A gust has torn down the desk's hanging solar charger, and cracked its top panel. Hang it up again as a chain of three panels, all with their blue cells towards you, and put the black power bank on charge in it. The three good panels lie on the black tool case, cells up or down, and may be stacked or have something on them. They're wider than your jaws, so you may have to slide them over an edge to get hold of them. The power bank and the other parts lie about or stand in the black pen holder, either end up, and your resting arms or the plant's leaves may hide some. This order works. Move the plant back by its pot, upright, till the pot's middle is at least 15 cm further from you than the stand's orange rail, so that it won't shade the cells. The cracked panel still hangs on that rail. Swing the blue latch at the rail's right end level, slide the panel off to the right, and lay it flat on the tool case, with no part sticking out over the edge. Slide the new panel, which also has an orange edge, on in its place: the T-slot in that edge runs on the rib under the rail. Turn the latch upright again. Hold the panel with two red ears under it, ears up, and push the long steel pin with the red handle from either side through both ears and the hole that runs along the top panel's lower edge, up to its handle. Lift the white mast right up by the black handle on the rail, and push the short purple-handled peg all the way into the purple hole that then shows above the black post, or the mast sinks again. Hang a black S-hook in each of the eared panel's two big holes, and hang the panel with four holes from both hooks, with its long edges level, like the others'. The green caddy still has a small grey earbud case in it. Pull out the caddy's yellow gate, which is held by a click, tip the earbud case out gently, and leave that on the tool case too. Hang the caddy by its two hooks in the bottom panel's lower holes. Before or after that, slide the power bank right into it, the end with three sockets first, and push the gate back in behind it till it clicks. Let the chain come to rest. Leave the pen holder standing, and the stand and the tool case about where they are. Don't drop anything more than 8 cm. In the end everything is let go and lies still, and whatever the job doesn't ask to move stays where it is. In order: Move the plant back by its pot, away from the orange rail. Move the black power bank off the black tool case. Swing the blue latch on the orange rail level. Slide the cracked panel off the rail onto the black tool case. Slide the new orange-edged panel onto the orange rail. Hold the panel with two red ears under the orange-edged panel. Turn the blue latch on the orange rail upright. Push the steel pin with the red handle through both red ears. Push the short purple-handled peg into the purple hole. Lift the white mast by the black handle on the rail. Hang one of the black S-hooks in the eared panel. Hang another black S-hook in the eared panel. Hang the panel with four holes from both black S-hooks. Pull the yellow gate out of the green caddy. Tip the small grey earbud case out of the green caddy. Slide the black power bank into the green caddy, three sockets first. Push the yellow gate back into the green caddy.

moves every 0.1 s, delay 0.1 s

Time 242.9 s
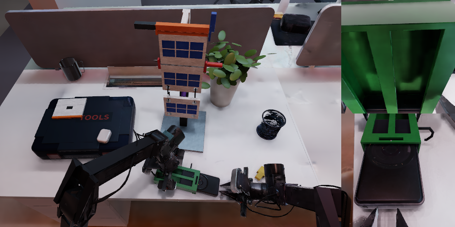C552 R540700315413543525527500596015 L501698326525596492526502596078

R494499503
R495499503
R495499503501501500500
R495498503
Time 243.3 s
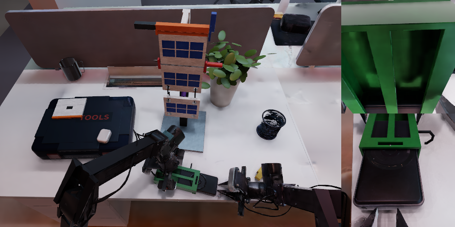C552 R538700316413543525528500596015 L501698326525596492526502596078

R496498503
R495498504
R494499504
R495499504501500500500
